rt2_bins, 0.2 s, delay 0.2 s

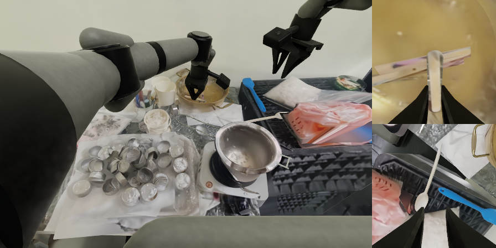R 516 -197 191, -9 15 -99, 84 54 0, 25. L 619 28 32, 2 10 -99, -96 29 1, 14. Base. Camera 64 61 450, 70 0 -72, 0 -100 0

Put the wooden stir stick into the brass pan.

0 128 128 128 128 128 128 183 129 127 128 128 128 127 185 128 128 128
